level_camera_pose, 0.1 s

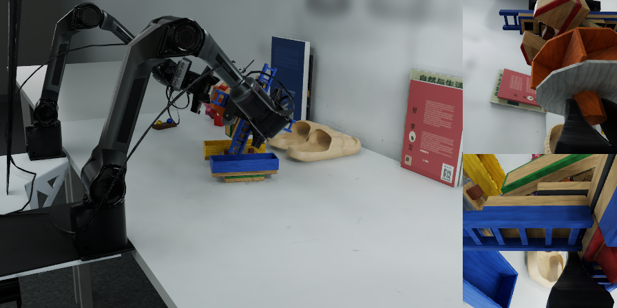R 85 292 1214, 5 18 98, 37 -92 15, 31. L -16 273 1351, 76 18 -62, -36 92 -16, 24. Camera 451, 0 30 95, 100 -1 0
R521573553505518598537408515031 L496568588576518438464592484024

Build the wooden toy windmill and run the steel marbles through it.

R521573554505517598537408514000 L496568588576518438464592484000
